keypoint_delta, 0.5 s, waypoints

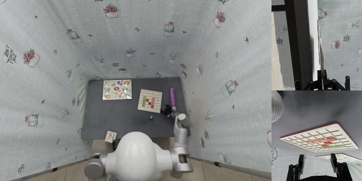R 242 1203 310, -40 75 53, -71 12 -69, 52. L -208 1275 34, -21 6 98, -1 -100 6, 1. Camera 1294, -1 93 37, 100 1 0

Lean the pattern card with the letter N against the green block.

R500500500497500496503499503 L518448524524512503521502502
